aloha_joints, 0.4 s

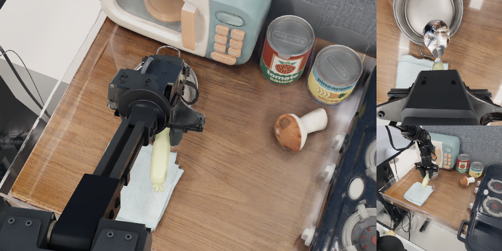R joints 15 19 15 6 57 -7, 321 88 75, -1 2 -100, 26 -96 -2, 19. Camera 61 -58 770, 37 16 -91, 39 -92 0
[0.256, 0.336, 0.256, 0.112, 1.003, -0.122, 0.37]

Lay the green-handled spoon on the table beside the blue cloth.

[0.100, 0.254, 0.475, 0.107, 0.869, -0.216, 0.00]
